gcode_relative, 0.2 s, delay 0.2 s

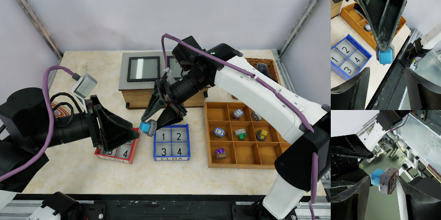R 216 44 269, -36 80 -47, -26 -58 -77, 38. L 187 91 292, 39 -89 -22, -69 -44 58, 53. Camera -5 -5 709, 50 2 -87, 0 -100 -2

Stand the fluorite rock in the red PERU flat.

T1 G91 G1 X0.0 Y0.0 Z0.0 A0.0 B0.0 C0.0 S32.5
T2 G91 G1 X6.6 Y-9.9 Z-3.2 A0.1 B-0.7 C1.0 S54.0
